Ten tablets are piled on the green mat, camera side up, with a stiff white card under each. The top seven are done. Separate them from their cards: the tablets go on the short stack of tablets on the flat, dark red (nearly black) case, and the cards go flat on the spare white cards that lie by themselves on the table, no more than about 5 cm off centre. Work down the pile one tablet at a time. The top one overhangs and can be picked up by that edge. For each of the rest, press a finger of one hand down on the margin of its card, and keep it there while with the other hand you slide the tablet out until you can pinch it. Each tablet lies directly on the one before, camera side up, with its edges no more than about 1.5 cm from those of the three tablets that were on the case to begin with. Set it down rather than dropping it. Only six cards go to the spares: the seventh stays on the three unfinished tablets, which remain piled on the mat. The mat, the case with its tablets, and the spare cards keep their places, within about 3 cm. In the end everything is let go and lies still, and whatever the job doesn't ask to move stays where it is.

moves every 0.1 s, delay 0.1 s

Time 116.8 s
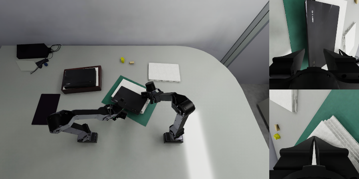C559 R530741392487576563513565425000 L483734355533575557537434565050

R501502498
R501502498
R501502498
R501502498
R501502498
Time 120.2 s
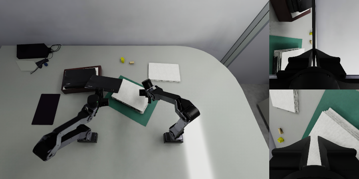C559 R526730386494581558499558419019 L444709379512532594504405531005

R450492474494514504511 L430491531505488499495
R450502471493514503516 L428493532505487500495
R450505471493514503512 L428492533506487501495
R453512472493514503519 L432494534506488501495
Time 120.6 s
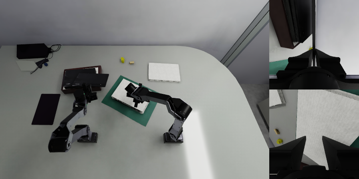C559 R507727375501586551476550417039 L419712389500532595498405532005

R455516475493515503514 L436496534505488502495
R470518483495511501514 L452498530505491502495
R483518491496506500508 L466498526505493502495
R495511496498504500500 L481493517505496502495
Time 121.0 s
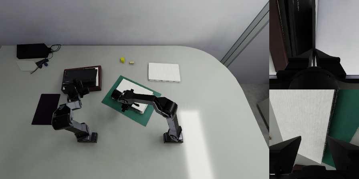C559 R493733366506590544459542419060 L401716399488531594494405531005

R498505498 L487490508504497502495
R499502498 L490489503504498502495
R499501498 L490489502504498502495
R499501498 L490489502504498502495
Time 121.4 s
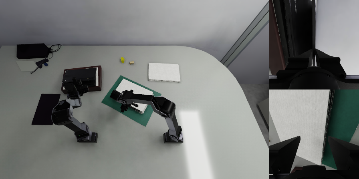C559 R492735366507590543457541420062 L399716402487531594494405530005

R500502498 L490489502504498501495
R500502498 L493489502504498501495
L496490503503499502495
L498493502
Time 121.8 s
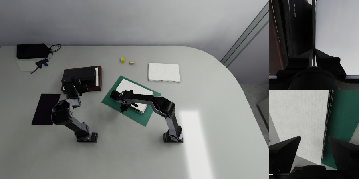C559 R492735366507590543457541420062 L397715402485529595494404529005

L499495501
L500498500
hold
hold
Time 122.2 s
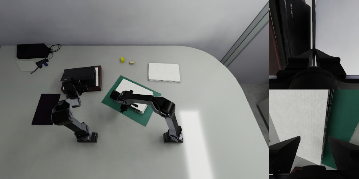C559 R492735366507590543457541420062 L397714402485528595495404527005

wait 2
R500511500 L500506501
R500522501 L499513501
R500526500 L500516500497500499514
R501524499 L501516498493500498506
R500517500 L501515497488500497509
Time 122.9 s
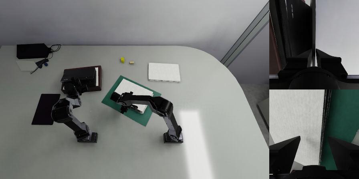C559 R492743366507590542457541420062 L396716403485527595495404527014

R500512499 L501517496483500497500
R497506495 L501517496480500497509
R495505490 L502517496480500496506
R492505484 L503516496482501496506
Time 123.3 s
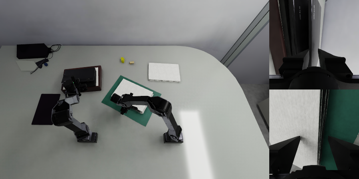C559 R491745365507590544456542421064 L396720402485547587491412547023

R491505481 L505516496484501497500
R491504484 L506513491489501498500
R494504486 L506511487493501499500
R497502491 L508511480495501498500
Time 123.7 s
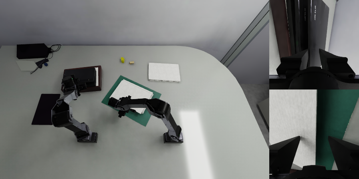C559 R488745360506590544456542421064 L395720401486556582490417555026

R499501495 L510513474495501498500
R502499500506501495490 L508509474495501498500
R503497503513501491490 L506504478495501498500
R503498504519499488482 L505500480493500498500
